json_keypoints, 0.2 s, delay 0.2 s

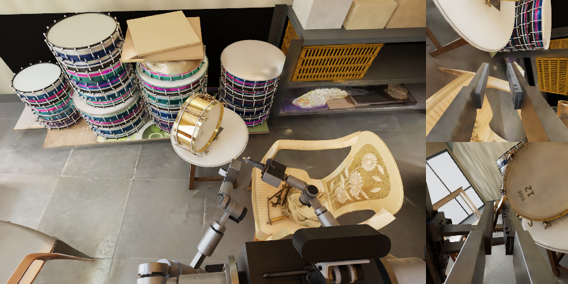R 532 23 362, 55 84 2, 72 -45 -53, 8. L 535 86 309, 80 -26 -54, 46 -33 83, 20. Camera -46 230 1328, 58 -4 -81, -7 -100 1
{"right": {"points": [466.4, -77.6, 359.2, 522.0, 29.1, 369.5, 542.3, 16.3, 354.5]}, "left": {"points": [438.9, 116.3, 374.2, 543.8, 79.0, 325.2, 525.7, 92.2, 292.5]}}

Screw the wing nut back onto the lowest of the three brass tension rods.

{"right": {"points": [466.1, -77.5, 359.3, 525.0, 27.3, 367.3, 539.3, 18.2, 356.7]}, "left": {"points": [451.4, 134.8, 365.7, 554.7, 96.0, 314.8, 536.4, 109.4, 282.5]}}
